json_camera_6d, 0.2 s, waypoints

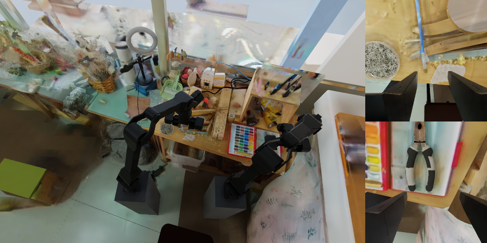R 458 132 930, -1 50 87, 100 8 -3, 69. L 8 30 1019, 0 48 88, 97 20 -11, 39. Camera 1039, 0 -51 -86
{"right": {"position": [0.458, 0.132, 0.930], "rotation": [0.085, -0.861, 0.501, 0.996, 0.081, -0.031], "gripper": 0.069}, "left": {"position": [0.008, 0.030, 1.019], "rotation": [0.226, -0.853, 0.470, 0.974, 0.199, -0.108], "gripper": 0.039}}

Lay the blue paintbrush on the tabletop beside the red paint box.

{"right": {"position": [0.458, 0.132, 0.930], "rotation": [0.086, -0.861, 0.501, 0.996, 0.081, -0.032], "gripper": 0.069}, "left": {"position": [0.005, 0.027, 1.019], "rotation": [0.183, -0.855, 0.486, 0.983, 0.161, -0.086], "gripper": 0.040}}
